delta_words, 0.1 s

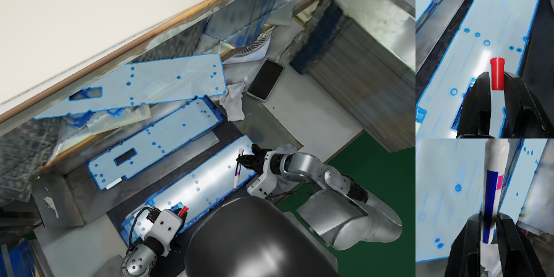R 90 602 146, -64 72 25, -63 -69 37, 12. L -66 622 13, 46 62 63, 81 -1 -59, 12. Camera 718, 0 94 33, 100 0 0

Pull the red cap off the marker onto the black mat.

R right 5 near 12 tipnear 4 ccw 2 tipright 1 close 12 L left 9 near 11 cw 1 tipleft 3 close 12
